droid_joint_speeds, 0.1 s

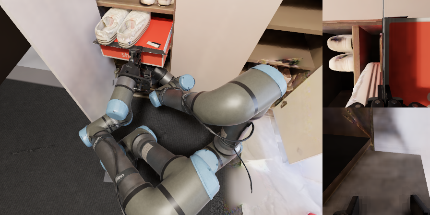R joints -53 -98 -126 -105 -114 14, 491 147 498, 37 82 44, -91 40 1, 70. L joints -47 -46 -152 24 39 -275, 405 108 616, 98 -17 5, 4 -1 -100, 4. Camera -185 -16 1156, 50 2 -87, 7 -100 1

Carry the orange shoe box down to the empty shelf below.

[0.00, 0.01, 0.03, -0.09, 0.00, -0.04, 0.00, 0.48, 0.84, 0.23, -2.01, -0.53, 0.80, 0.50]
